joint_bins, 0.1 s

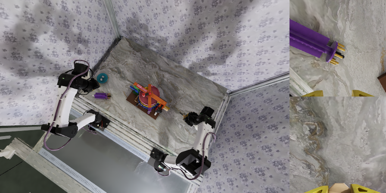R joints -8 108 81 -60 -15 96, 359 -306 68, 7 24 -97, -97 23 -1, 15. L joints 18 70 76 -85 3 -37, 203 367 210, 19 2 -98, 82 -55 15, 20. Camera 168 -44 942, 20 11 -97, 50 -87 0

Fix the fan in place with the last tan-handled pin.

128 128 128 128 128 128 0 133 131 127 127 130 119 53
